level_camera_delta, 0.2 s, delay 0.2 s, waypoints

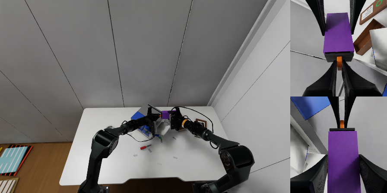R 188 776 521, -53 47 71, -8 -86 50, 50. L 112 789 529, 84 20 51, 9 87 -48, 8. Camera 985, 1 74 67, 100 -2 0

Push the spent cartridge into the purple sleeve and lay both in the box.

R486497497501496502490 L510494494501503498492
